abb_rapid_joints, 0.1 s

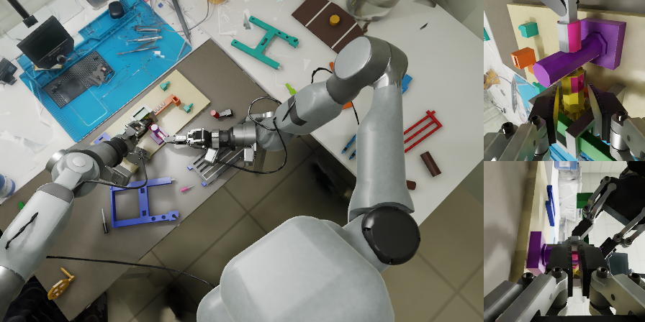R joints -150 -53 61 100 -5 -6 56, 495 22 58, 54 84 -1, 0 1 100, 9. L joints 132 47 -77 -98 9 -14 9, 564 47 63, 40 -62 -67, -14 69 -71, 26. Camera 98 34 1074, 22 -14 -96, -55 -84 0
T_ROB_R: MoveAbsJ [-149.8,-52.6,60.9,100.0,-4.8,-6.5,55.7], vmax, fine, tool0;
T_ROB_R: g_MoveTo 8.8;
T_ROB_L: MoveAbsJ [131.9,46.8,-76.9,-98.2,9.4,-14.2,8.7], vmax, fine, tool0;
T_ROB_L: g_MoveTo 26.5;

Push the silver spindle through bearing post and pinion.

T_ROB_R: MoveAbsJ [-149.8,-52.6,61.0,100.0,-4.7,-6.5,55.7], vmax, fine, tool0;
T_ROB_R: g_MoveTo 31.6;
T_ROB_L: g_MoveTo 26.3;
